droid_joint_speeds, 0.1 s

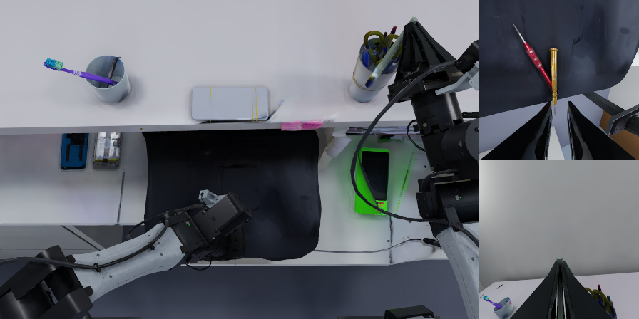R joints 7 68 66 18 -7 22, 395 -240 504, 93 24 27, 33 -89 -33, 7. L joints -55 95 52 -27 8 -58, 180 11 59, 8 -37 -93, 2 -93 37, 25. Camera -2 10 1049, 36 -1 -93, 0 -100 1

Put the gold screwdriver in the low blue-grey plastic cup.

[-0.28, 0.63, -0.05, 1.09, -0.17, -0.54, 0.96, 0.01, 0.09, -0.07, 0.13, 0.00, 0.00, 0.74]
